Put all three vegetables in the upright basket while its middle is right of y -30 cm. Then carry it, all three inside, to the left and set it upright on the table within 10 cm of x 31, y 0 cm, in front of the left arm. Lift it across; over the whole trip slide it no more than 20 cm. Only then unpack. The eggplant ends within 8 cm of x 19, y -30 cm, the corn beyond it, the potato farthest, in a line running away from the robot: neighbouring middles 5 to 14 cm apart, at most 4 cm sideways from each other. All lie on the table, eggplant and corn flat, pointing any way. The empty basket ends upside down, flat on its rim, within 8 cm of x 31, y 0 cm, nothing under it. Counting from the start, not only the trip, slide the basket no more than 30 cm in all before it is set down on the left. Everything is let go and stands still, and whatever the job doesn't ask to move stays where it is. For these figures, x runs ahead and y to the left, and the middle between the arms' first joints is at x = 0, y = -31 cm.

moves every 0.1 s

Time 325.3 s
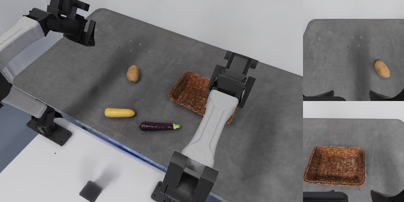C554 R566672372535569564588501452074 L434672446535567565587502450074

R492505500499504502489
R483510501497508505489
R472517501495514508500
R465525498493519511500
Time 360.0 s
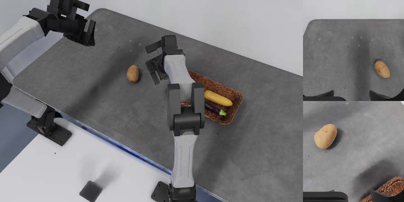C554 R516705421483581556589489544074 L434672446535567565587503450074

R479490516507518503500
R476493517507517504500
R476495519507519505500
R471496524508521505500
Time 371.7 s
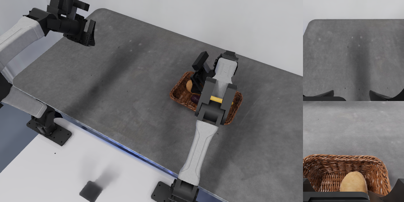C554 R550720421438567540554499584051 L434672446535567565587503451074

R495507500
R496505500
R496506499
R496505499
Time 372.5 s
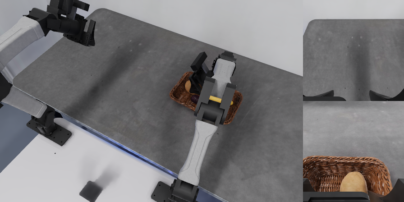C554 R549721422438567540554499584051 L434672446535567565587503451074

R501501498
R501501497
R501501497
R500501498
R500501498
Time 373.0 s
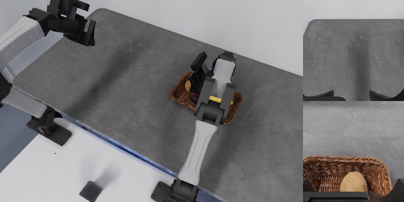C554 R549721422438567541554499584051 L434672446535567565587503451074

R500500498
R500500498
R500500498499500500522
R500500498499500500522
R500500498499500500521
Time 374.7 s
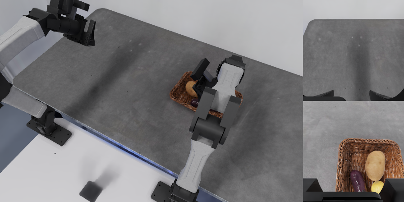C554 R553706393455581538554491583039 L434672446535567565587503451074

R502488485509506472500
R507487490510507474500
R510488494510507478500
R511487503509507485500
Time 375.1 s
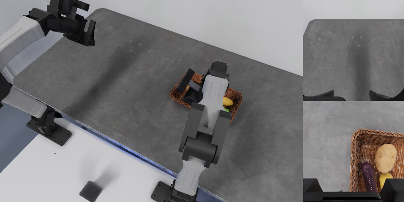C554 R550707384476589539552478582039 L434672446535567565587503451074

R509487505509506487500
R507487505509505489500
R504488501508504490500
R503486501508504492500
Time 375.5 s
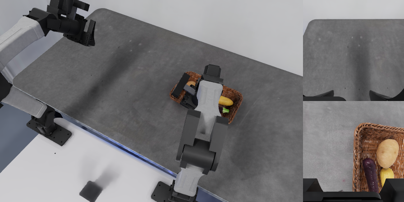C554 R551708381486591540552472581039 L434672446535567565587503451074

R503486503508504493500
R502487503508503493500
R501487503507503493500
R501487503507503494500
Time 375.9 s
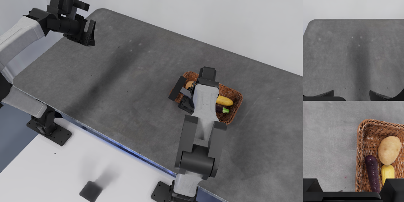C554 R550708379493591540551469580039 L434672446535567565587503451074

R502487506508503496500
R503487508508502498500
R503487510508502499500
R502487511508501500500
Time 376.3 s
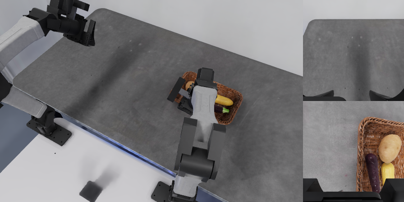C554 R550707378496592540551468580039 L434672446535567565587503451074

R501487511508501500500
R501487511508501500500
R501489509507501500500
R500492507505500500500
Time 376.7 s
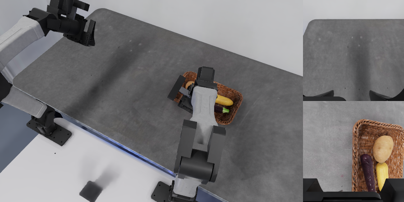C554 R551705380497589545551463578039 L434672446535567565587503451074

R499497504
hold
hold
hold
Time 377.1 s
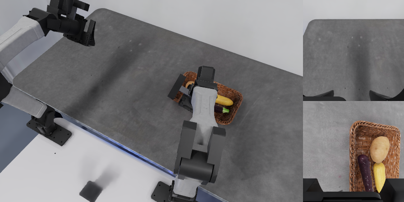C554 R551704381497588547551461577039 L434672446535567565587503451074

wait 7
R499513504499500501500
R498525510
R498534515
R498537519
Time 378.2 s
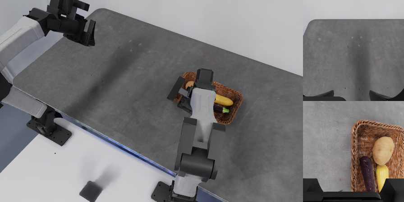C554 R551710382497589546551462577039 L434672446535567565587503451074

R499533519499501500500
R500521516
R501516515
R501516512
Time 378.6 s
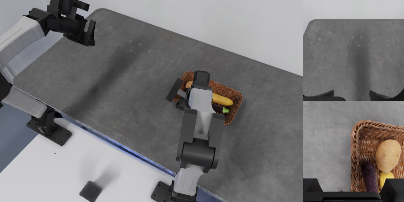C554 R550715386496588547551462577039 L434672446535567565587503451074

R501519510
R501520508
R501518507
R501517507
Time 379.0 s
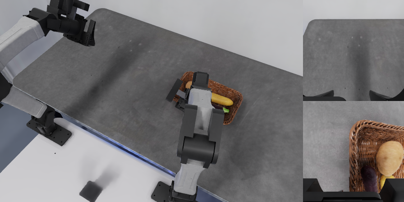C554 R550719388496588547552461577039 L434672446535567565587503451074

R501517506
R500517505
R501515504
R501513502
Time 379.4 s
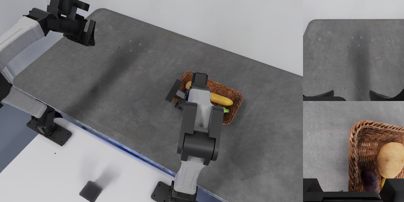C554 R550721390496588547551461576039 L434672446535567565587503451074

R502510502
R501510501
R501510500
R501510500
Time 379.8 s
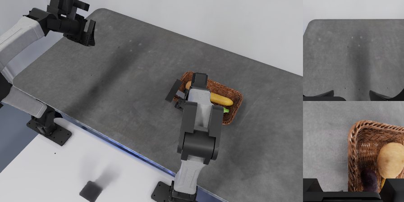C554 R550721390496588547552461577039 L434672446535567565587503451074

R501509500
R502505500
R502501500
R502499501
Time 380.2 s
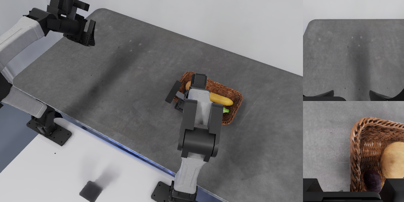C554 R550723390496589545552463577039 L434672446535567565587503451074

hold
hold
R500499500500500500461
R500499500500500501461
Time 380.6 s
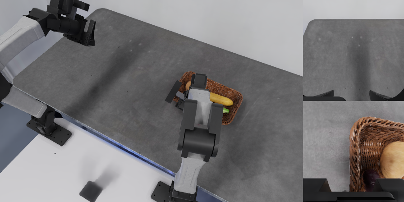C554 R550723390497589546552462577019 L434672446535567565587503451074

R500499500500500501475
R498501497498500501488
R498502496498500502488
R498502496498500502488
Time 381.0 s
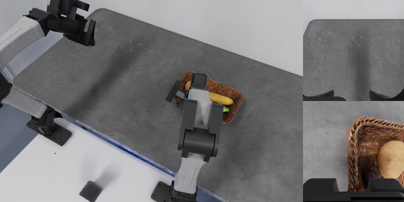C554 R551723391498588547551460576013 L434672446535567565587503451074

R499501496502500499490
R500500496506500496490
R502495497512500493490
R502488497516500490490
R497465500513498491490
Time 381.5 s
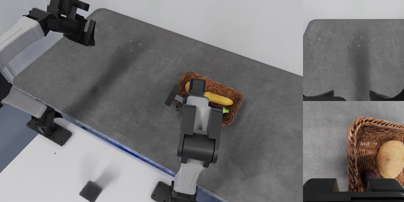C554 R550723389501584554550453573012 L434672446535567565587503451074

R494443505511496493490
R482442514510491494490
R472445522511487495490
R465454527511484495490
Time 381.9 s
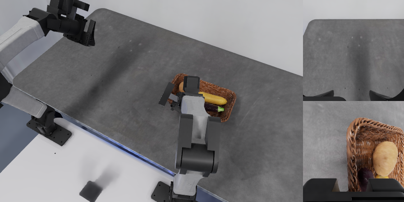C554 R543716388498585553543453577011 L434672446535567565587503451074

R462462528511482495490
R461464531513481496490
R461465534514481497490
R459466536515480498490
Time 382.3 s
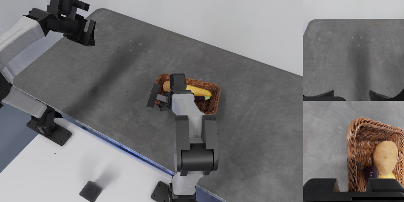C554 R531715389491586551531454583011 L434672446535567565587503451074

R457467538514480499490
R456471538514480499490
R454473538513479500490
R453473537513479500490
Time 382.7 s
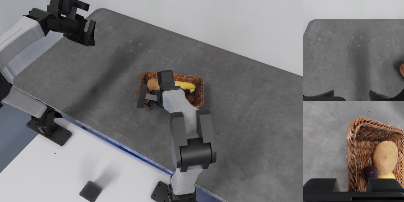C554 R517714394481585549514453587011 L434672446535567565587503451074

R452472537513479501490
R451471537514479501490
R449471537514478502490
R449471536514478502490
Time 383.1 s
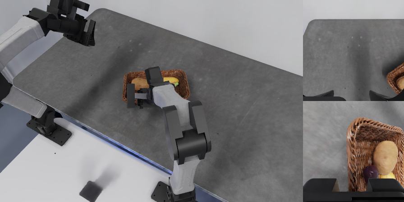C554 R505714398473585545500453588011 L434672446535567565587503451074

R448472535513478503490
R447471534513478503490
R447471534513478504490
R446472533513478504490
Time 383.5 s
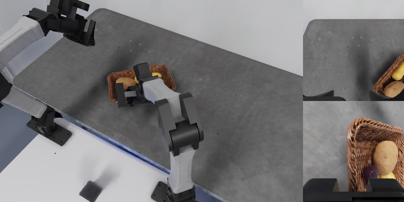C554 R490714404464585539483453587011 L434672446535567565587503451074

R445472532513477504490
R445472532512478504490
R444472531512477505490
R443472530512477505490
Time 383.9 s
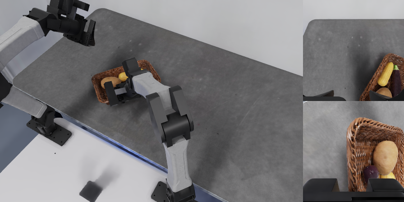C554 R477714409457584531468453582011 L434672446535567565587503451074

R444472528512477505490
R443477527511477505490
R443482526511477506490
R446486524511478506490
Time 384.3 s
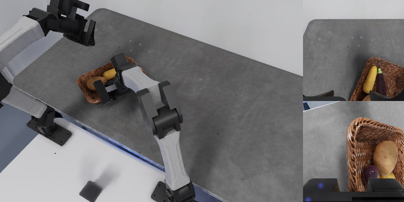C554 R463716413451584523454452575011 L434672446535567565587503451074

R459484520510483506490
R471488516510487506490
R479489516510491506490
R482494515509493506490
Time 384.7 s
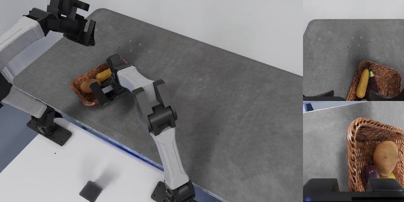C554 R458718414449584519448452571011 L434672446535567565587503451074

R482498515508494506490
R482501514508494505490
R483502513507495505490
R485503511506495504490
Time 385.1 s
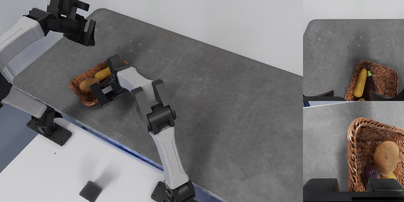C554 R456720416448583521447449568011 L434672446535567565587503451074

R486504509505495504490
R487506508504495503490
R487507506504495503490
R488506506504496503490
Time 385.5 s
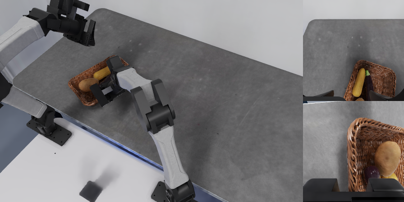C554 R455721418447582521447448567011 L434672446535567565587503451074

R489504505503496502490
R490503504503496502490
R490503503503496502490
R490502503503496502490
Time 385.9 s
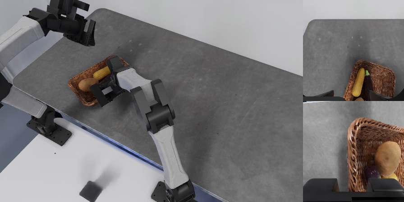C554 R455722418446582521447448567011 L434672446535567565587503451074

R490502503503496502490
R491502502502497502490
R493501502502497501490
R495501501
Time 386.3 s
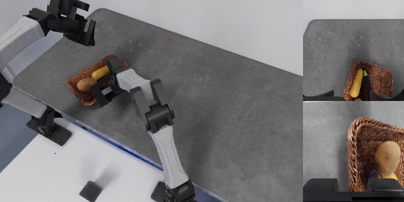C554 R453722419444580522447445565011 L434672446535567565587503451074

R497501500
hold
hold
hold
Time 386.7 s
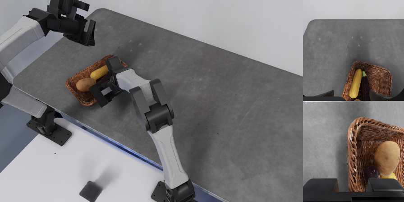C554 R452722419444580522446445564011 L434672446535567565587503451074

hold
R502501499
R502501499
R502501499
R502501499499501499536
R502500499499501499536
R502500499499501499532
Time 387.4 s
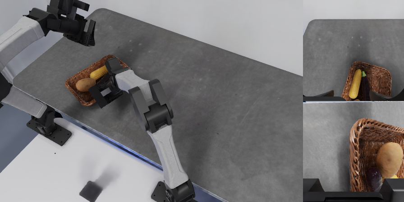C554 R452723418444580520445445563037 L434672446535567565587503451074

R503496501500501500510
R504491504
R504491505
R507478503
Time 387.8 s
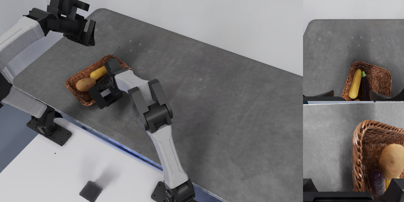C554 R452725417445581519444447564047 L434672446535567565587503451074

R509466501
R512453499
R515440499504501502500
R513440500505501502500
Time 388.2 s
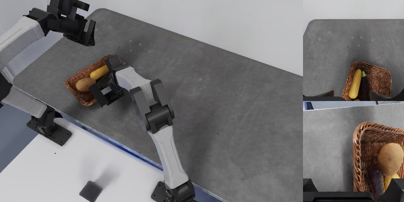C554 R454719416446582517444450566047 L434672446535567565587503451074

R514436499505502503500
R515438497504503503500
R520440493502504503500
R518451493501504503500
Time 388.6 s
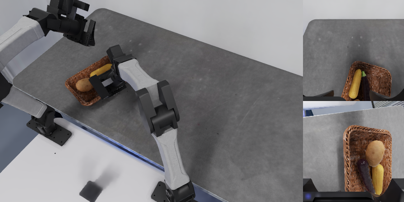C554 R458705416445581520446447565047 L434672446535567565587503451074

R523457490500510506500
R528463486499517508500
R532471481497522511500
R533477483497526512500
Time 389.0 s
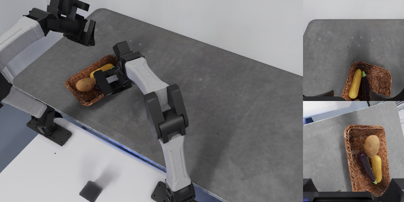C554 R465698411445580524454448572047 L434672446535567565587503451074

R531480490499528513500
R530482493500529513500
R530482495501529513500
R531481495501530513500
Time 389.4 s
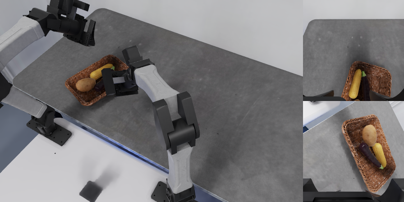C554 R475697405446577534482450585047 L434672446535567565587503451074

R532480495502530513500
R532480494502531513500
R532481493501530513500
R532483493501530513500
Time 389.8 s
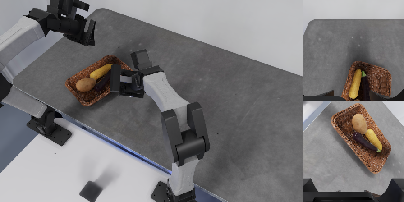C554 R484694401450573546509452587047 L434672446535567565587503451074

R533484493501530513500
R533486491500530513500
R533487490500530512500
R533487490500530512500
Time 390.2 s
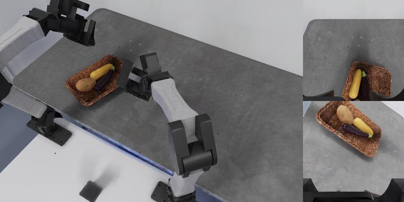C554 R493692397457571556536457583047 L434672446535567565587503451074

R534488489500530512500
R534489488500530512500
R534490487500531512500
R534491487500530512500
